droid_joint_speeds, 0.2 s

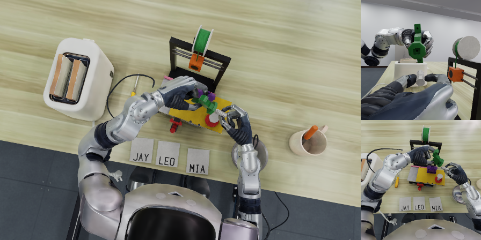R joints 8 -25 5 -24 20 1 6, 279 -84 205, 23 94 26, 97 -25 5, 12, tips -6 82 131, -3 108 130, -11 81 86, -26 81 86, -39 85 77. L joints -38 34 -23 -31 -5 41 -28, 287 -25 253, -23 -87 -44, 93 -33 16, 13, tips 4 83 131, 2 111 132, 12 82 88, 27 82 88, 40 86 80. Camera 132 14 819, 17 1 -98, 19 -98 2

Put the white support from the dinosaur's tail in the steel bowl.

[0.38, -0.45, -0.28, -0.06, -0.03, -0.05, 0.22, 1.00, 0.000, 0.000, 0.000, 0.000, 0.000, 0.000, 0.000, 0.000, 0.000, 0.000, 0.000, 0.000, 0.000, 0.000, 0.000, 0.15, 0.17, -0.26, 0.05, 0.25, -0.66, -0.03, 1.00, 0.000, 0.000, 0.000, 0.000, 0.000, 0.000, 0.000, 0.000, 0.000, 0.000, 0.000, 0.000, 0.000, 0.000, 0.000]
